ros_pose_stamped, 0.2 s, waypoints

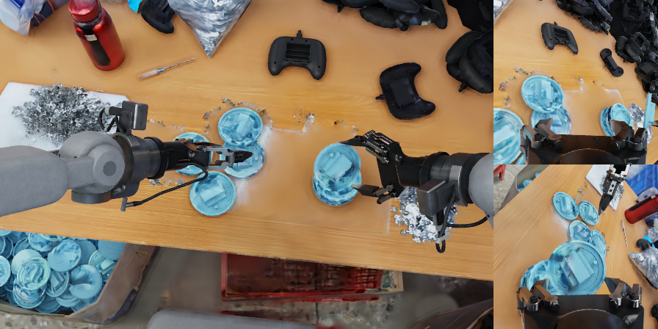R 462 -180 119, 26 66 -70, 73 35 59, 84. L 473 27 101, 37 -68 -64, -31 -73 61, 87. Camera 113 -35 1142, 31 3 -95, 11 -99 0
right_pose: {position: {x: 0.4623, y: -0.1804, z: 0.1186}, orientation: {x: -0.423, y: -0.820, z: -0.382, w: 0.041}}
right_gripper: {position: 0.0835}
left_pose: {position: {x: 0.4727, y: 0.0268, z: 0.1011}, orientation: {x: 0.901, y: -0.077, z: 0.234, w: 0.357}}
left_gripper: {position: 0.0870}

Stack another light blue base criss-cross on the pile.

right_pose: {position: {x: 0.4688, y: -0.1948, z: 0.1136}, orientation: {x: -0.471, y: -0.819, z: -0.321, w: 0.071}}
right_gripper: {position: 0.0770}
left_pose: {position: {x: 0.4777, y: 0.0273, z: 0.0961}, orientation: {x: 0.920, y: -0.077, z: 0.249, w: 0.292}}
left_gripper: {position: 0.0878}
